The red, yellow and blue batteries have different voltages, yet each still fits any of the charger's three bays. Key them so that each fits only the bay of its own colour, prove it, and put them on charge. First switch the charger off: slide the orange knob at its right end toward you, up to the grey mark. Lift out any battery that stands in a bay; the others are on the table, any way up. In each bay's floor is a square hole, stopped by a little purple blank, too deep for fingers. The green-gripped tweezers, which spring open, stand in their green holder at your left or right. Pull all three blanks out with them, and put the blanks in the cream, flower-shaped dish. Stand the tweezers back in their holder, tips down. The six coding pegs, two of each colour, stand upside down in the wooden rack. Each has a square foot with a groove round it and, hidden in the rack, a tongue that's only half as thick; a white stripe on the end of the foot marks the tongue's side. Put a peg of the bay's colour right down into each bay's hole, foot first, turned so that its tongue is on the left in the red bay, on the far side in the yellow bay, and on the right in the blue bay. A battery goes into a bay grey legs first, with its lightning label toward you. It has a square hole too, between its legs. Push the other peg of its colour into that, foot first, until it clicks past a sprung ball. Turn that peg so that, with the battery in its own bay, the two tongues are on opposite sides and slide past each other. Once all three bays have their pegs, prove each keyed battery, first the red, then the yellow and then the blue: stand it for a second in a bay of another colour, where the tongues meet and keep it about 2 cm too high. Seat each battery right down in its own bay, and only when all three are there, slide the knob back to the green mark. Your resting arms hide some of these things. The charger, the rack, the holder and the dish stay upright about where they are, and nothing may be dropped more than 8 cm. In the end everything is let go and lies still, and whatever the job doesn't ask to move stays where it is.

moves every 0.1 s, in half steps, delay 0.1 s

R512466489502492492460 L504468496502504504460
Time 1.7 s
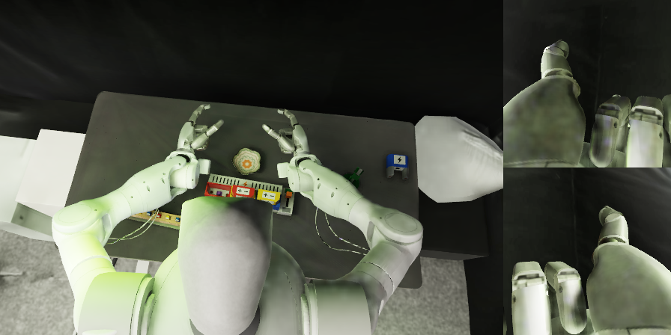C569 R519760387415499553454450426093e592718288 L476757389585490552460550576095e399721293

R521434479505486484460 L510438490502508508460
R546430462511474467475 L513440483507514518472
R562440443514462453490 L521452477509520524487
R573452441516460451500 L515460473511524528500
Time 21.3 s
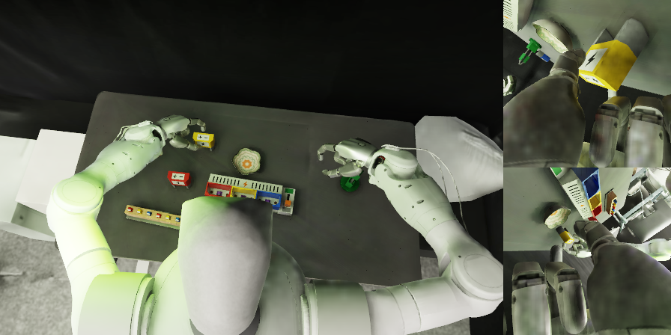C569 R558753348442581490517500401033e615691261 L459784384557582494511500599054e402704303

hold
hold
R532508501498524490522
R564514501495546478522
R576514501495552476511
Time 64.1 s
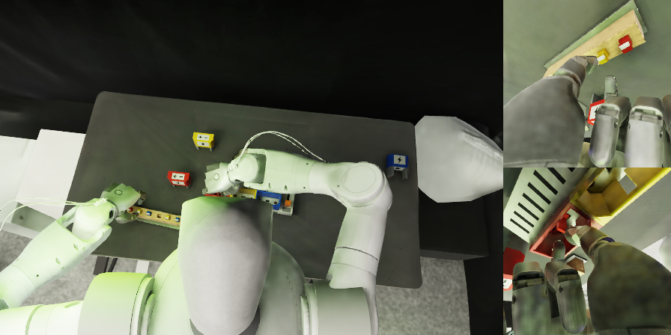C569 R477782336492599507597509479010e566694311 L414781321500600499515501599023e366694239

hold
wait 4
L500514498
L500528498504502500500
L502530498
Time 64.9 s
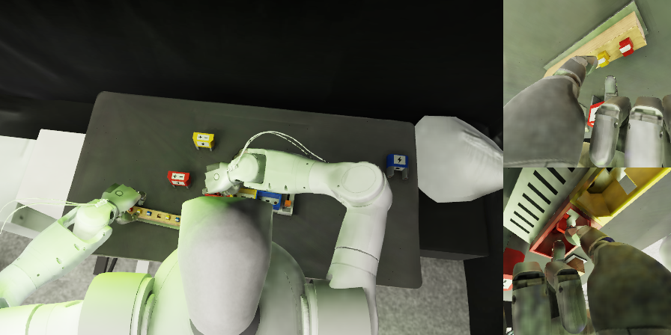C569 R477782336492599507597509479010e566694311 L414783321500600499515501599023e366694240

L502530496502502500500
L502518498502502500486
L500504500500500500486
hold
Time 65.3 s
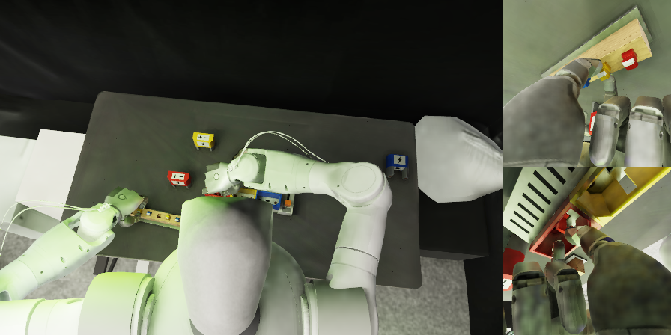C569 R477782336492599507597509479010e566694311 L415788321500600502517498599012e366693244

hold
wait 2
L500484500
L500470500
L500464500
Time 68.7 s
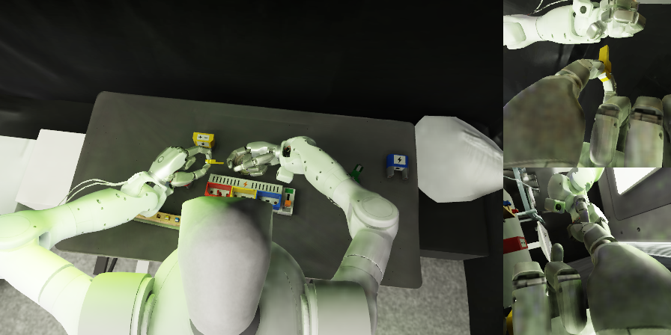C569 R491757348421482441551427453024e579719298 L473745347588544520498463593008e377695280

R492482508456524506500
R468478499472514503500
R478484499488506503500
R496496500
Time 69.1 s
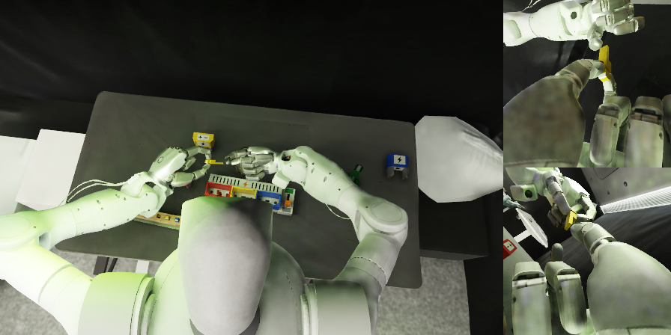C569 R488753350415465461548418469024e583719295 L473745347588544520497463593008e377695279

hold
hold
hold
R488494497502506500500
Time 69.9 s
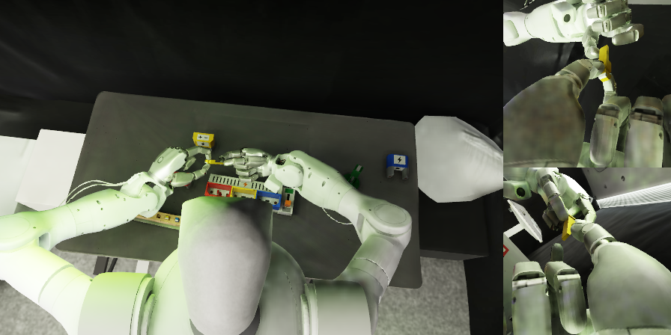C569 R482750348412465468545419464024e585719294 L473745347588544520497463593008e377695279

R498498500500502500475
R502500500500500500494
R502500500500500500494
R502500500500500500494
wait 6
L500502500500500500524
L500500500500500500524
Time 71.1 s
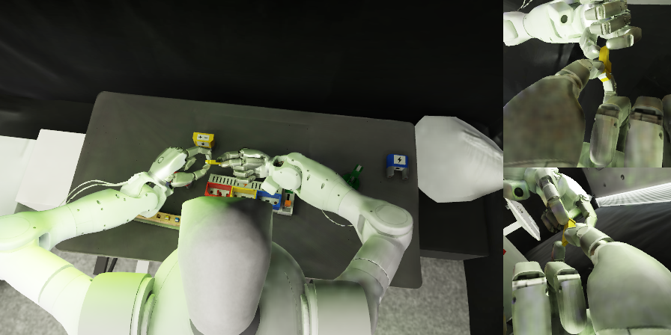C569 R481750348411465469545419463009e585719293 L473745347588544520498463593010e377695279

L500500500500500500515
hold
hold
hold
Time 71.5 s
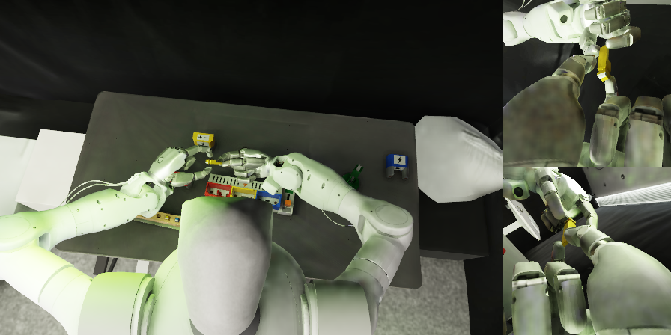C569 R482750348411465469545419463009e586719293 L473745347588544520498463593027e376695279

hold
R508504502
R516508505
R516514497526486493494 L472486493
R513516487553472486494 L443472486
R511512487559468485494 L429508473495498524494
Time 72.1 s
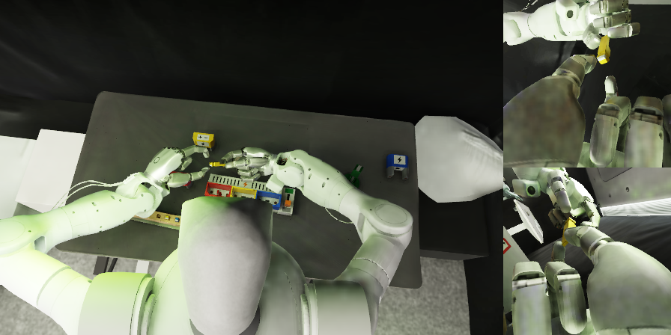C569 R485752347413474458545423454009e585718294 L469743346588544519498464593027e374694275

R512514489557468485494 L424548459488498549494
R512512489557468485494 L420556458486496553500
R513512487559468485494 L420558458488496553500
R513514487559468485494 L420558458488496553500
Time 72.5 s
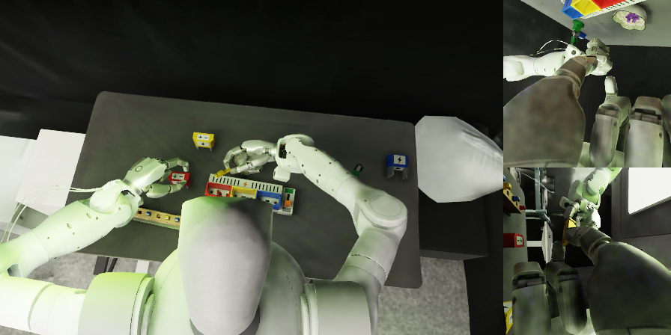C569 R488755345426510433551444435009e581714299 L453753337567573515508473596023e368691257

R512514489559468485494 L420556458486496553500
R512512489559468485494 L420556458486498553500
R512512489559468485494 L422556457486498553500
R514512489559468485494 L426558457488496551500
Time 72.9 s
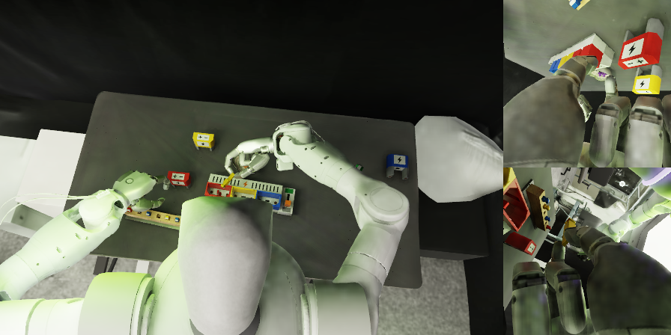C569 R490759342448550431564469429009e581708301 L435766327532595507515488598023e366693244

R513512487559468485494 L430560459488498549500
R513512487559468485494e518476495 L451558472491498532500
R514512489559468485494e518474495 L473556483495498518500
R514512489559468485494 L488532493496500508500
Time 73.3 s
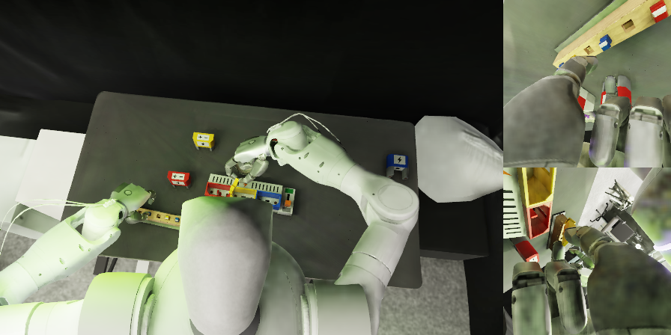C569 R493762339471583452579492439009e584702301 L423779320502600500515499599023e366693241

R514514489559468485494 L498506498
R514514489559468485494
R514512489559470485494
R514512489559470485494
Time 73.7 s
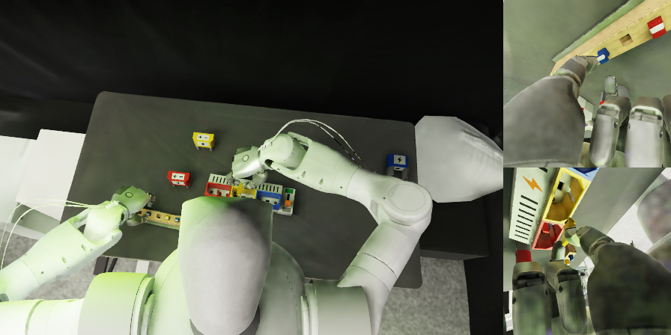C569 R496765336490599490592506460009e587695300 L422781320500600499515501599023e366693243

R513514487559468485494e510454496
R508528494532482493494e496468504
R502540500506496498494
R500546500
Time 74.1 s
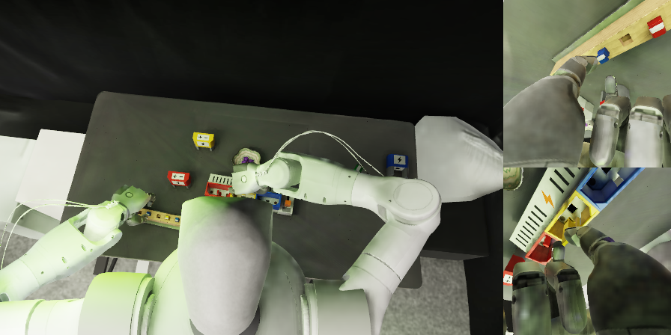C569 R499770335497598520597508478009e589689299 L422781320500600499515501599023e366693243

R498548500
R498528500e486498509
R498506498e492488506
hold
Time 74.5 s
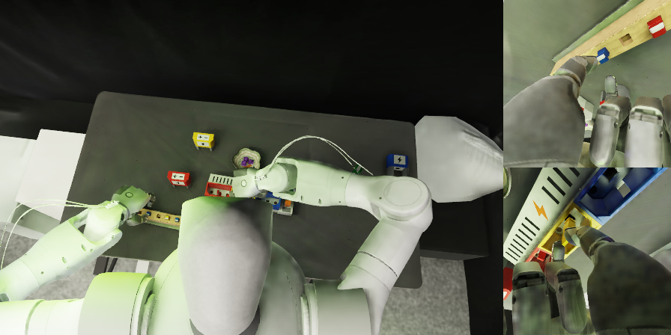C569 R499778334497598520597507478009e586692301 L422781320500600499515501599023e366693243

hold
hold
R500506498504498506494
R498514494506496508494
R500514496
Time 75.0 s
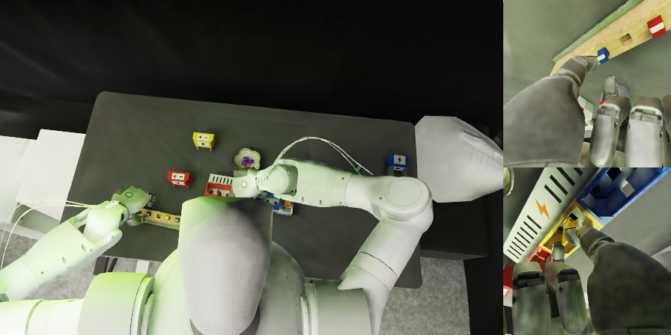C569 R498779334494597522597510480009e587691301 L422781320500600499515501599023e366693243

R500510500
R500510502e486484511
R500512500e484480511
R500504500
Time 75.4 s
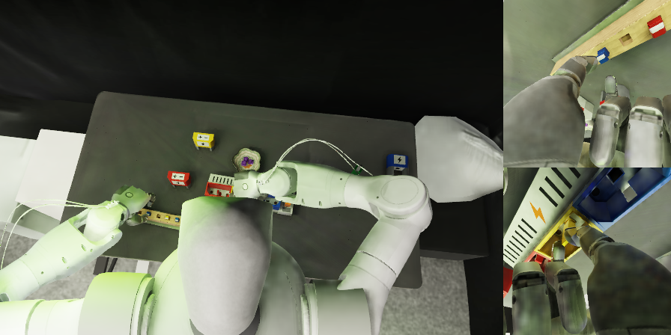C569 R498781334493597522597511480009e586691302 L422781320500600499515501599023e366693243

hold
hold
hold
R500500500500500500514
R500500500500500500510
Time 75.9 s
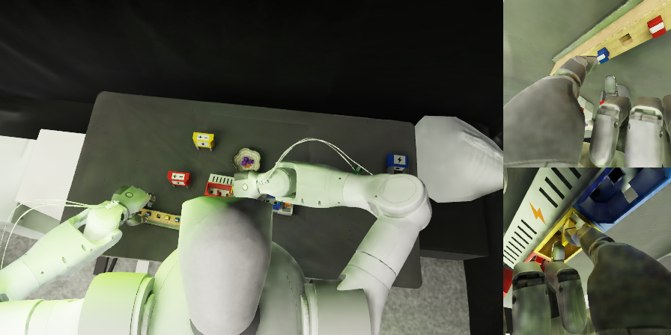C569 R498781334493597523597511481009e585690302 L422781320500600499515501599023e366693243

R500500500500500500505
hold
hold
hold
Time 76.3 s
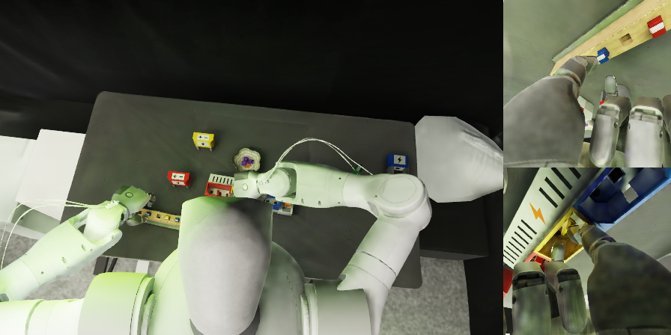C569 R498781334493597523597511481015e585690302 L422781320500600499515501599023e366693243

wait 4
L500514498502500500500
L500526496504502500500
L500530496504502500500
L500532496504500500500
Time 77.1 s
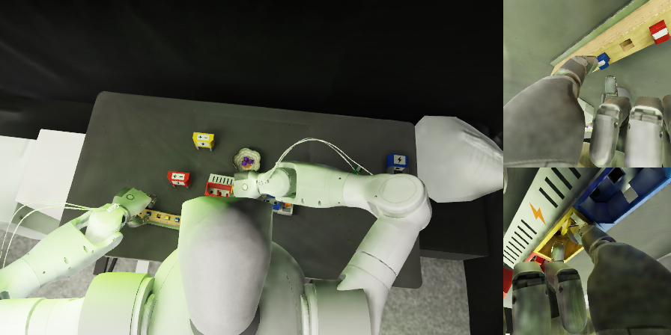C569 R498781334493597523597511481015e585690302 L422785319501600501516499599023e366693245

L502518496502500502486
L502504498500500502486
hold
hold
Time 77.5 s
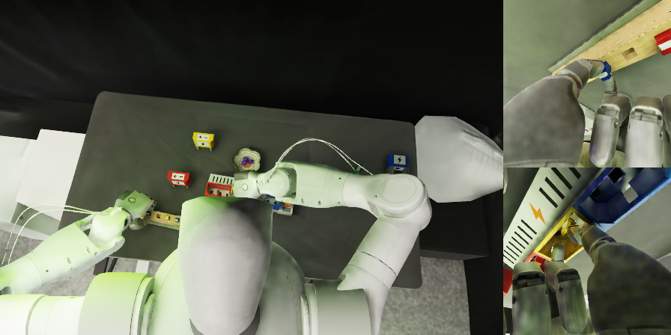C569 R498781334493597523597511481015e585690302 L422788319500600503516497599009e366693247

hold
hold
L498484500
L498470500
L500466500
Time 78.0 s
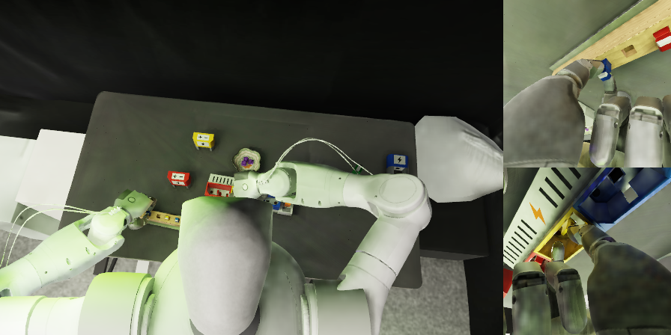C569 R498781334493597523597511481015e585690302 L422787319500600502516498599009e366693246

L500464500
L500464500
L500466502
L500480502
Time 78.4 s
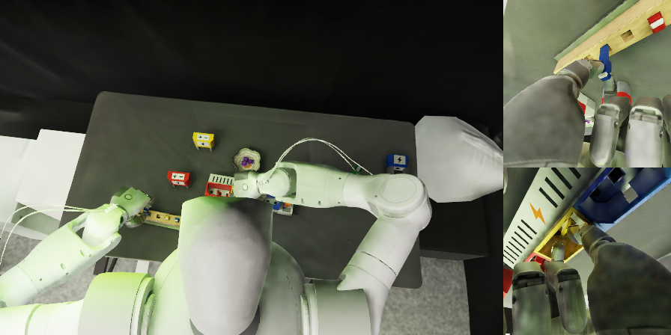C569 R498781334493597523597511481015e585690302 L422779319500600502516498599009e366693239

L500494500
hold
hold
hold
R500470500 L520460509497494484493
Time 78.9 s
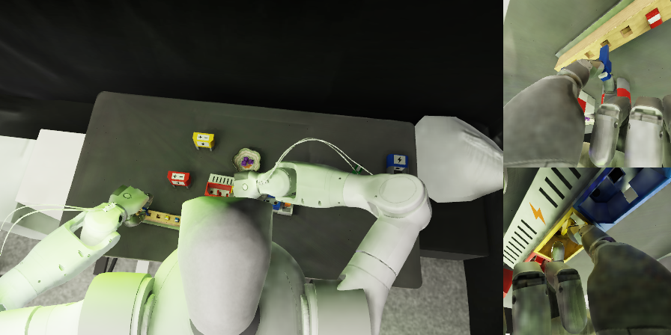C569 R498781334493597523597511481015e585690302 L422776319500600503516498599008e366693237

R500440500 L539422518495488470493
R505456512479516513510 L551414528492484462494
R507480520455532526510 L562418533490482456494
R507488522451534528505 L570440539490480450494
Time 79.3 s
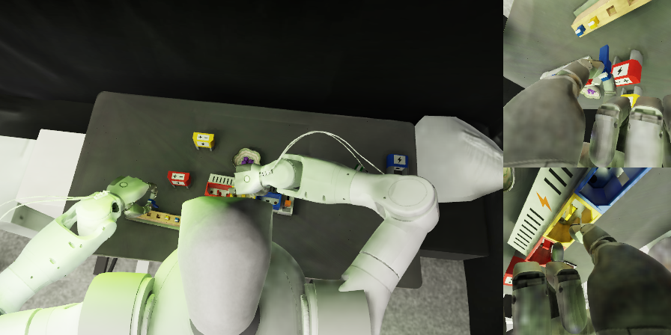C569 R499773335488599511594515470022e588688300 L432761323524597498505501600008e366693238

R507488520451534528500 L574462541490478448494
R507488520449534528500e504522496 L580486540488476444494
R507490520449534528500e502524496 L584506542487474441494
R505490518451532528500 L586514542487476441494
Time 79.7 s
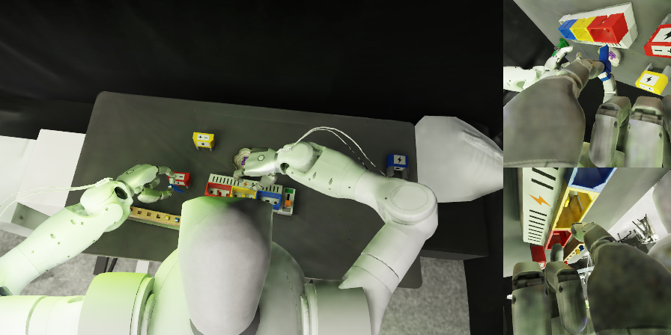C569 R500770339468593483581518443024e590693299 L446754331558581498491509599008e366692248

R507488518451534528500 L586516542487476441494
R507488518449534528500 L588518540485476441494
R509490518449534528500 L590518538485476441494
R507490518451534528500 L590518540487476441494
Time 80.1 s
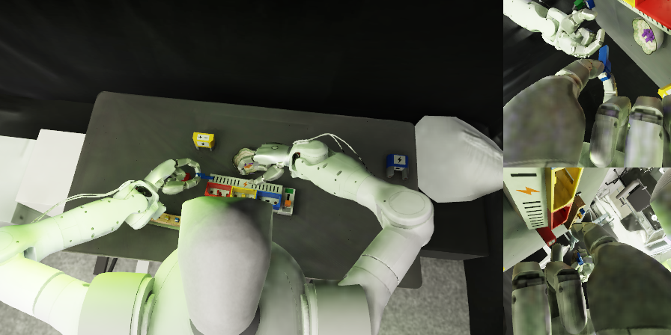C569 R501767344438568461556504417024e591701296 L467757342591540508479529593008e373694273

R507488518449532528500 L590518540487476441494
R507488518449532528500 L553512518492488466494
R507490518451534528500e513546469 L514506499498500492494e506526496
R507490518451534528500e514546465 Le495514486
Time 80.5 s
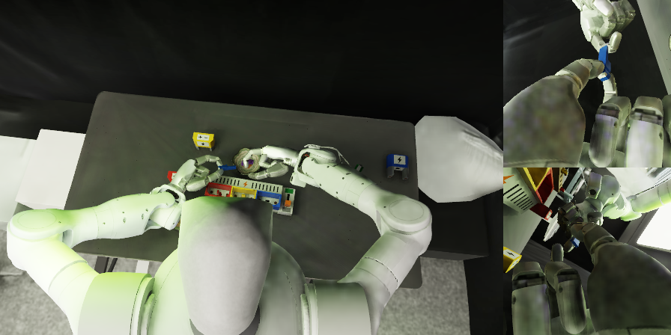C569 R502764348415535460535480408024e592708293 L481759349598510518479542588008e383707285

R505490516449532528500 L498504498
R480490507465522520500
R456492498478514511500
R470494497490506506500
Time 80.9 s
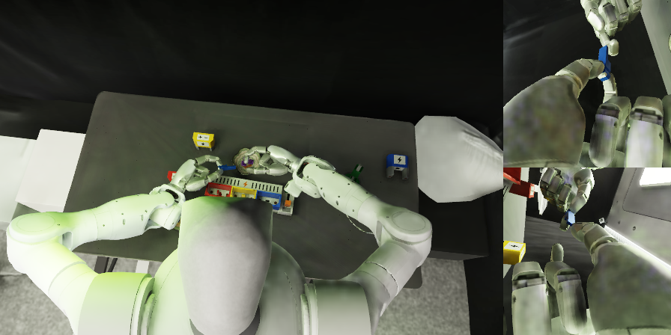C569 R499761351404509472521457412024e594715288 L481759348598510518479542588008e382708283

R494500496e500510494
Re502508492
hold
hold
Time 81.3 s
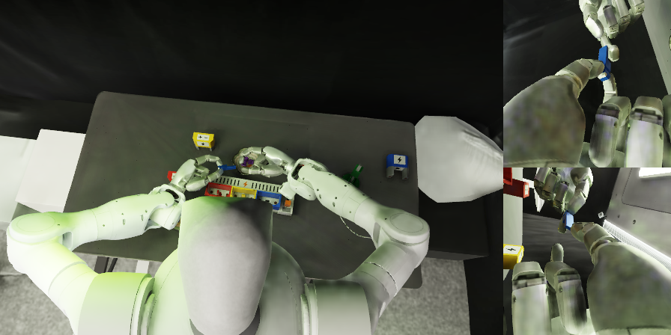C569 R497761350404506474521455413024e594717287 L481759348598510518479542588008e382708283

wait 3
R488496497502504496500
R474492493504508494500
R470492493504508494500
R470492493504508494500
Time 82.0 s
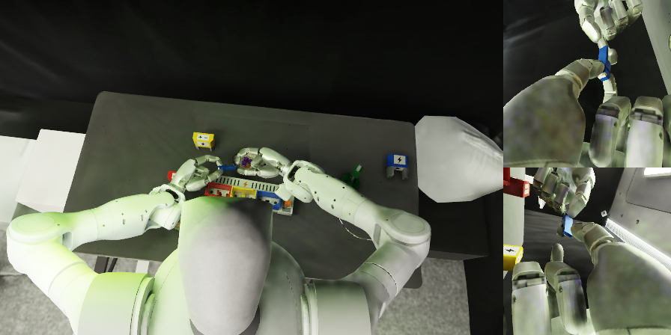C569 R493760349403510477516456412024e594716287 L481759348598510518479542588008e382708283

R484494497502506496475
R496498500500502500475
hold
hold
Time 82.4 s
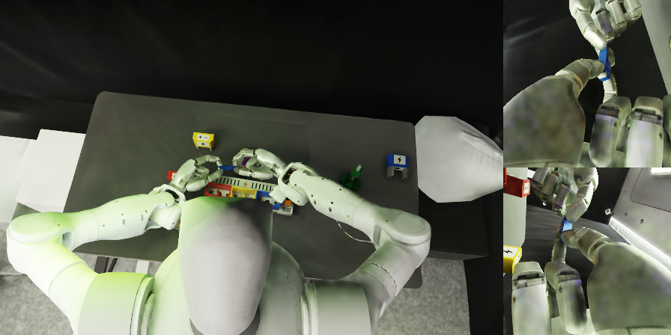C569 R490759348403512480513456411002e594716287 L481759348598510518479542588008e382708283

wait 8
L500500500500500500523
L500500500500500500523
L500500500500500500515
hold
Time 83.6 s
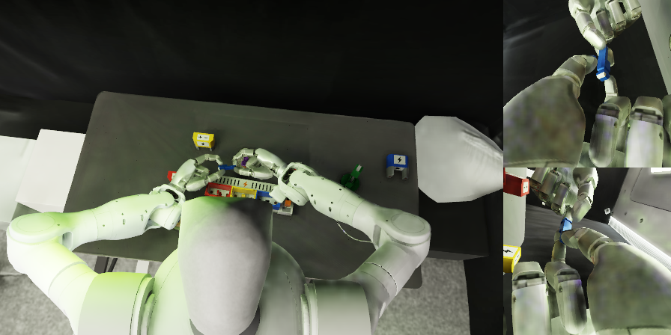C569 R490759349403512480513456411002e594716287 L481759349598510518479542588025e382708283

hold
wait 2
R510502502
R518502503
R526506493521482485500 L470496493
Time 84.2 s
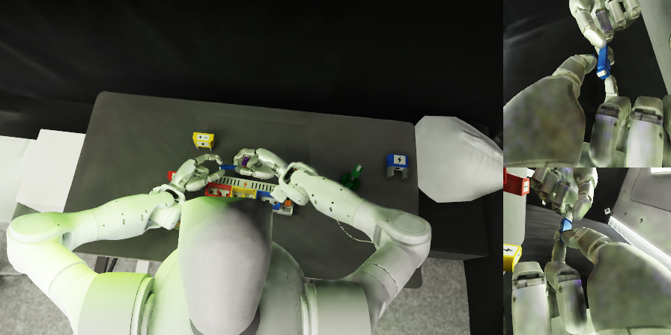C569 R492759349403512480513457411002e594716287 L481759349598510518479542588027e381708282

R529508481543466470500 L437492489
R531506481547464468500 L415506480507510526494
R531508479547464468500 L404522468512522550494e453452432
R531508479549462468500 L399524468512524554500e459458426
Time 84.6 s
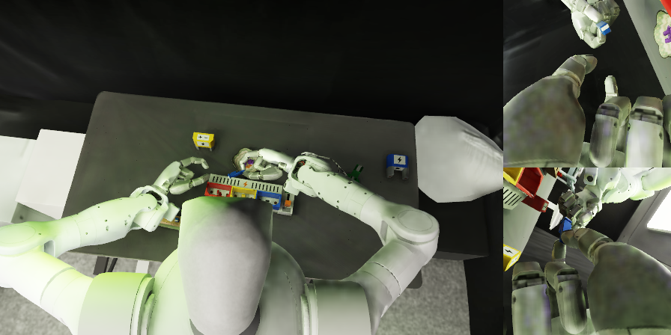C569 R498761345415540466528481406002e596710288 L467761344597523512480536591024e375702274

R529508479547462468500 L399524468512524554500
R529506479547464468500 L400522468514524551500
R529506479547464470500 L399524468514524551500
R529506481547462470500e512476493 L398524466512524554500
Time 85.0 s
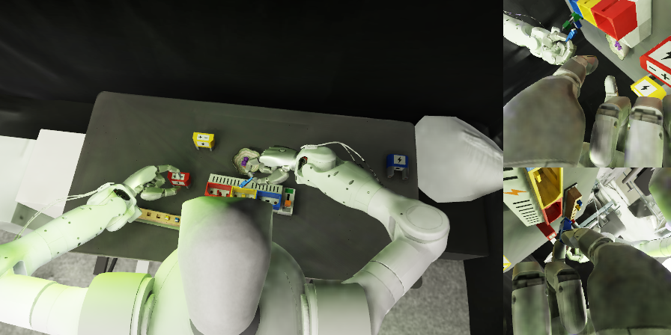C569 R505763340439572466553504415002e598702289 L445766337580560499487519597023e368694258

R529508479549462468500 L400524466512524554500
R529508479549464468500 L400524466512524554500
R529506479547464468500 L400524466514524553500
R529506479547464468500 L406524468514524549500
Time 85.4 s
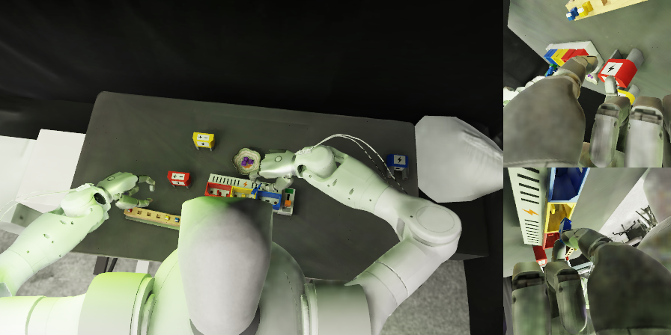C569 R511765335468593483578515439002e601696287 L423772329548588493501507600023e366692245

R529506481547464470500 L413526470512522548500
R531508481547464470500 L439534479508514534500
R529508479549464468500e510458490 L465542488503508518500
R515524487527480483500e496468506 L486526495502504508500
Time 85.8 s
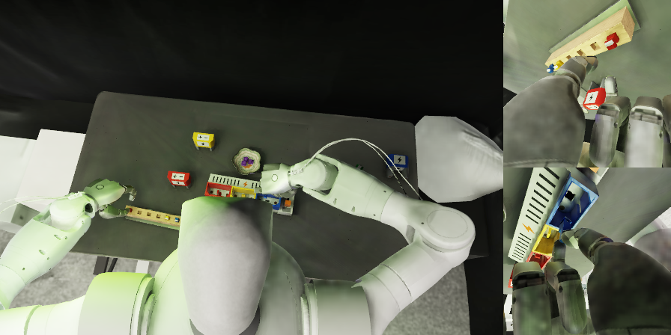C569 R518767331493599514595511470002e603691285 L407779323519598496514502599023e366691238

R502538500504496498500 L498506498
R500546500
R500548498
R500528500e487492517
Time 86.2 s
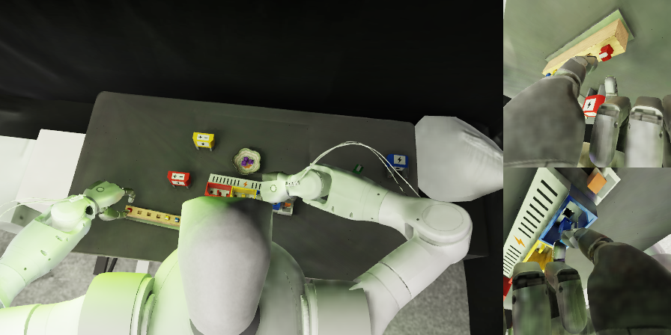C569 R519776330496598521597509475002e602689287 L406781323517598496515501599023e366691239

R500506500e490484510
hold
hold
hold
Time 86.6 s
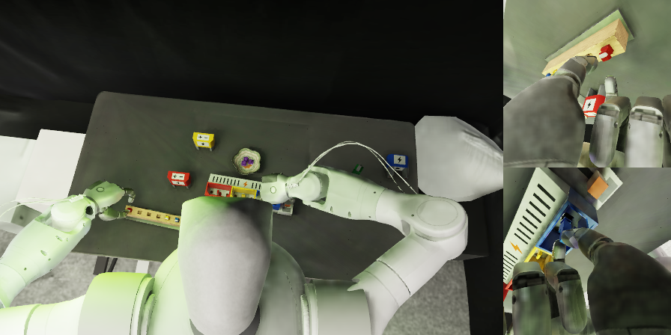C569 R519778330497598520597509475002e600688289 L406781323517598496515501599023e366691239

R498506498498502502500
R498514498498504502500
R500514500
R500512500e487486515
R500510500e485482517
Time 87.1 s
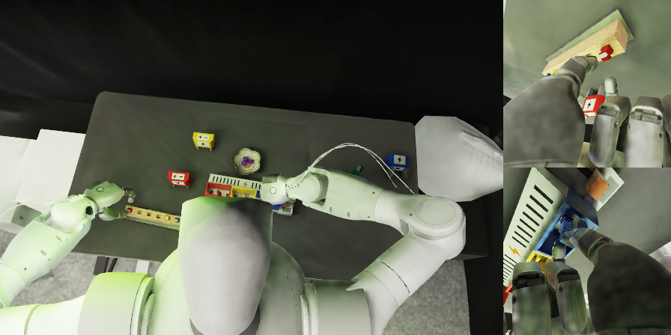C569 R519780330496598519596509474002e600689289 L406781323517598496515501599023e366691239

R498508502
R500506500
hold
hold
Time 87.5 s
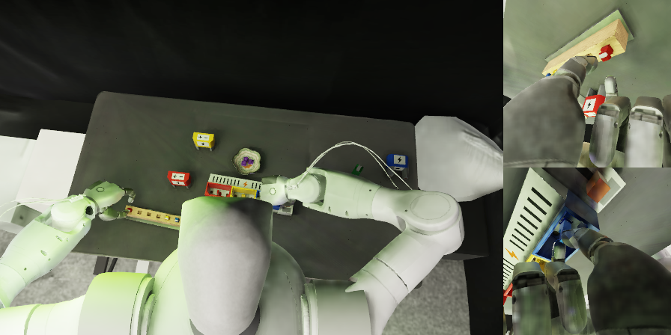C569 R519782330496598520596509474002e598687291 L406781323517598496515501599023e366691239

hold
R500500500500500500514
R500500500500500500511
R500500500500500500505
hold
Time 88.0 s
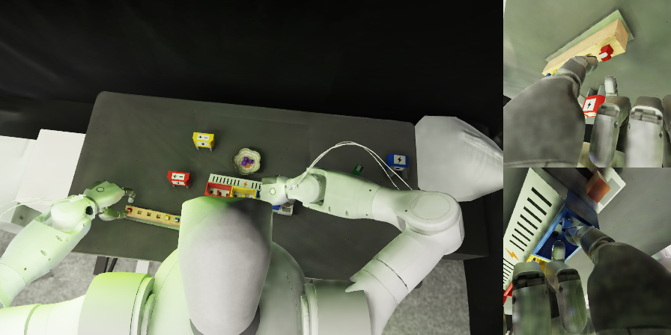C569 R519782330496598520596509474010e598687291 L406781323517598496515501599023e366691239

hold
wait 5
L500514498
L500528496502500500500
L502532494504502500500
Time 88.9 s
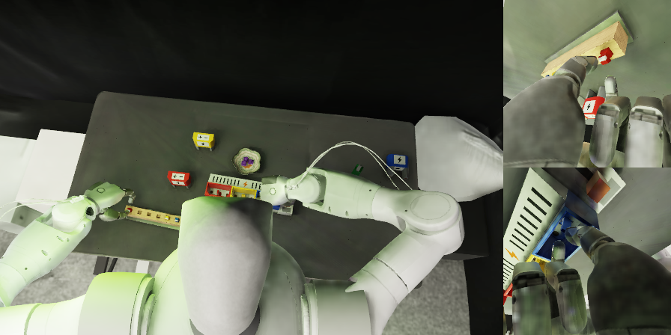C569 R519782330496598520596509474010e598687291 L406783323517598497515501599023e366691240

L500532494
L500518498500500498486
L502502500500500498486
hold
